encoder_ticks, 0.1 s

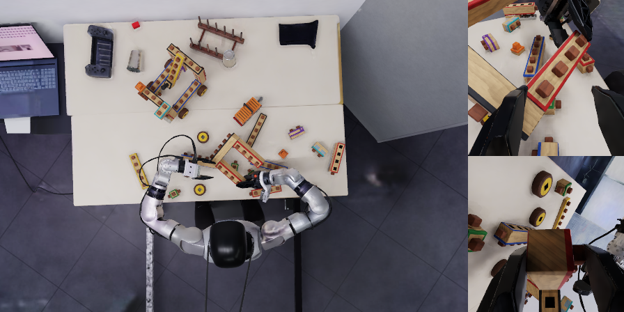R joints -66 -80 66 -18 -59 -47 -24, 195 -49 133, -6 87 -48, -43 41 80, 43. L joints -54 65 -41 5 -53 -1 -77, 254 60 173, -19 -92 -33, -96 24 -11, 50. Camera 240 -24 1505, 5 -1 -100, -9 -100 0
1302,1138,2798,1845,1375,1518,1779,43,1432,2788,1581,2110,1450,2040,1172,50

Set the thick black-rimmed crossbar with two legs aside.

1296,1151,2806,1842,1398,1515,1812,0,1404,2814,1577,2027,1609,1950,1218,52
